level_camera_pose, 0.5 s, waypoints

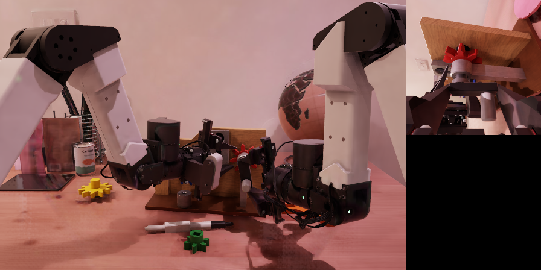R 89 255 715, -51 12 85, 17 98 -3, 62. L 59 233 767, 79 9 61, 13 -99 -2, 40. Camera 350, 0 23 97, 100 0 0
R522564429449512585517598497062 L515558442579509561513401498040

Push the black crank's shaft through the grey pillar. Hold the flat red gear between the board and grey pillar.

R523564431450516585525597496022
